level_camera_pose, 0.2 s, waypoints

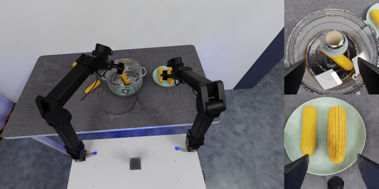R 178 759 643, -3 81 59, 100 5 -3, 72. L -170 627 612, 28 75 61, 92 -3 -38, 78. Camera 860, -2 83 55, 100 3 0
R544690411497581559600505497072 L458657403528575561592497462078

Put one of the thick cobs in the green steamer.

R545691413500582557600502497071 L458657405525577559592499461078
